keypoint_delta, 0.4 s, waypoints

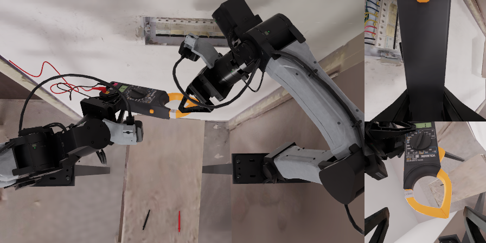R 82 722 158, -58 75 -32, 45 62 64, 94. L -80 792 154, 49 58 65, 9 71 -70, 33. Camera 918, 8 99 14, 100 -8 0

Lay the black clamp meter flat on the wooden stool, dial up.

R500500500498498497502503503 L502499502501481515506529470
